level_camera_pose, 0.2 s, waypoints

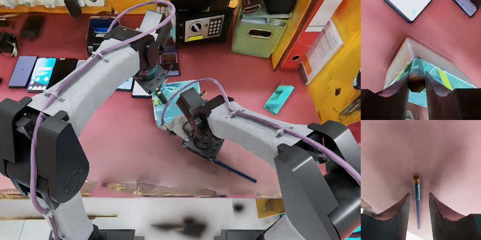R 94 645 213, -2 100 3, 48 -2 88, 26. L -76 537 391, -12 89 43, 73 -21 65, 21. Camera 667, 0 89 46, 100 0 0
R523661303498600503548498588026 L481634348488589543573479565021

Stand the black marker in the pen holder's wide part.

R525665301500600500549500587025 L481634347490589545572475565000
